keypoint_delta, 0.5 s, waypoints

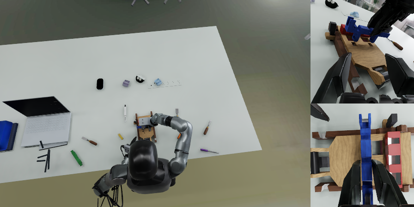R -64 1009 244, -49 87 -8, -10 3 99, 14. L -110 1018 156, 41 7 91, 86 -36 -36, 48. Camera 1083, 0 93 38, 100 0 0

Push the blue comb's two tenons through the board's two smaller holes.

R503509503499501512502500483 L500500500504499499496502502
